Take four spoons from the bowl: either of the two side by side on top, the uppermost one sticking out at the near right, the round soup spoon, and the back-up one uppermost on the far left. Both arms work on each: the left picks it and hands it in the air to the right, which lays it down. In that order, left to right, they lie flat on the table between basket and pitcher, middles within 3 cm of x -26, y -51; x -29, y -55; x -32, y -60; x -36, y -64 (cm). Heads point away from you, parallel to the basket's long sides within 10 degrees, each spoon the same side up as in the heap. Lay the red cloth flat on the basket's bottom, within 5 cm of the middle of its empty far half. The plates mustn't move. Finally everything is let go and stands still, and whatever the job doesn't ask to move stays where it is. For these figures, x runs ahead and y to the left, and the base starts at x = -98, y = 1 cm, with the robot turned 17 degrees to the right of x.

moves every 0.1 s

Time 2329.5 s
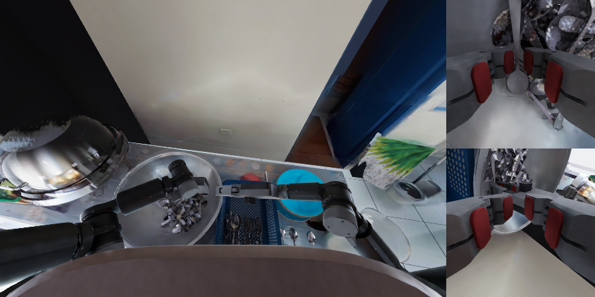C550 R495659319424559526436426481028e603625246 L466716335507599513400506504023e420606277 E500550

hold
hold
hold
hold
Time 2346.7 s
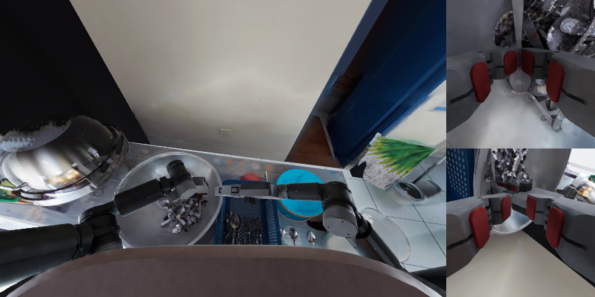C550 R495659319424559526436426481029e603625246 L466716335509599513400509501011e418607276 E500550

hold
hold
hold
hold
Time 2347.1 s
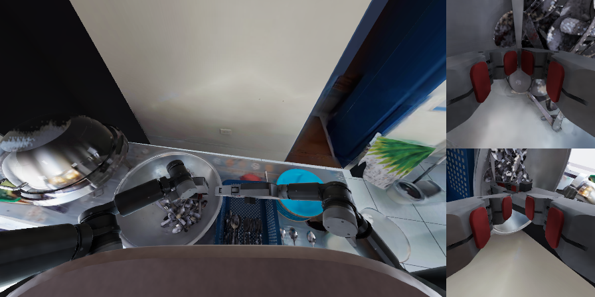C550 R495659319424559526436426481027e603625246 L466716335509599513400509501011e418607276 E500550

hold
R500500500500500500506
hold
hold
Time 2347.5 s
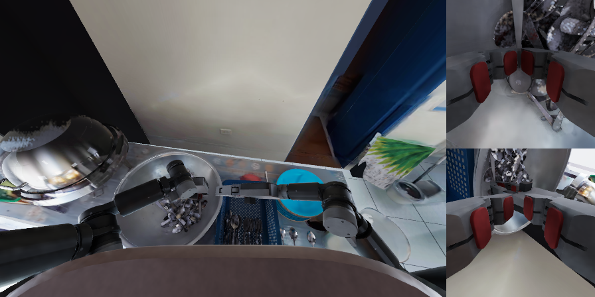C550 R495659319424559526436426481028e603625246 L466716335509599513400509501011e418607276 E500550

R500500500500500500507
hold
hold
hold
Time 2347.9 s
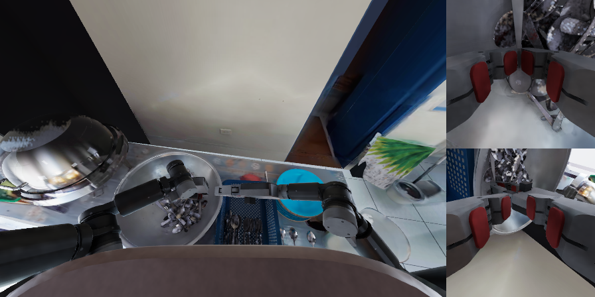C550 R495659319424559526436426481033e603625246 L466716335509599513400509501011e418607276 E500550

hold
hold
hold
hold
